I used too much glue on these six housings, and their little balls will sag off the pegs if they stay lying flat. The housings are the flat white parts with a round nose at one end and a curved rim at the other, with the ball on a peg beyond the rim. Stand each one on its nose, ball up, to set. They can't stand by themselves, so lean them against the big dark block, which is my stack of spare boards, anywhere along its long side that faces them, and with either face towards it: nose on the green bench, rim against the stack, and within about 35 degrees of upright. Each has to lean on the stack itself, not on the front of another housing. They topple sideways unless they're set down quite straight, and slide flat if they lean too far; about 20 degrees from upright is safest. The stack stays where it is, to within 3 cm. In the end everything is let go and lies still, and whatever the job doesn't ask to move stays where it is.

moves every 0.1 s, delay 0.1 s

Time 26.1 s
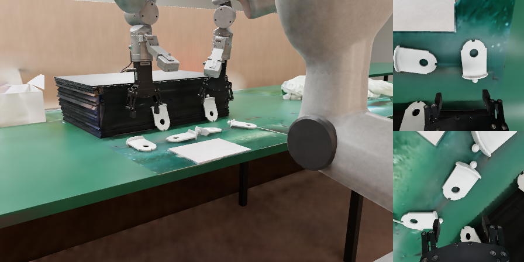C514 R514550523491598516403488519070e594458523 L464551488502600499424501435069e460455418

R491508485491517500500 L491508489494499495500e504499508
R493511485491517500500 L493507492494499496500
R494512488491517500500e491506496 L495507494494499496500
R495512490491517500500e493505497 L497508494494499495500
R497506499496510500500 L498505497497499497500
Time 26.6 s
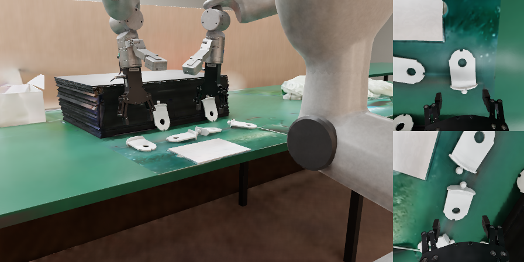C514 R510554516494600503414493550070e590463521 L461555483511599488425501434069e462457421

R497505498495510501500 L499505498497500498500
R498507496493514501500 L500505498496500497500e510502515
R499506498495510500500 L500504499497500498500e509499513
R500506499497507500500 L497503499498500499500
R499505499496507500500 L499503499498499498500
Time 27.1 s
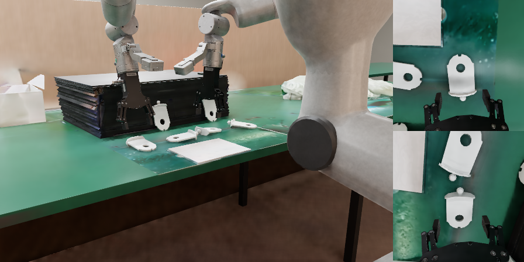C514 R508557515493600496424498565070e589466521 L460557481516597483425500434069e465459426

R500505498496507500500e499501500 L500505498
R500506499498504500500e498499500 L500505499
R499505501 L501505499e504500505
R499504500 L502505499e504499505
R500503499 L499501500
